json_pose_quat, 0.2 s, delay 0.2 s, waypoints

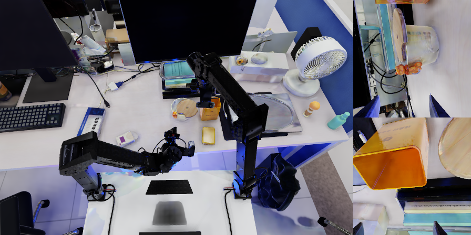R 388 -178 184, 26 -20 -94, 18 97 -16, 59. L 225 -26 110, 92 -24 -31, -29 8 -95, 46. Camera -180 -46 914, 51 1 -86, -1 -100 -2
{"right": {"position": [0.388, -0.178, 0.184], "rotation": [0.142, 0.077, 0.983, -0.091], "gripper": 0.059}, "left": {"position": [0.225, -0.026, 0.110], "rotation": [0.362, -0.494, 0.639, -0.465], "gripper": 0.046}}

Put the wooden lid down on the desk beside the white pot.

{"right": {"position": [0.402, -0.233, 0.189], "rotation": [0.139, 0.057, 0.984, -0.097], "gripper": 0.073}, "left": {"position": [0.245, -0.062, 0.105], "rotation": [0.360, -0.493, 0.642, -0.463], "gripper": 0.045}}
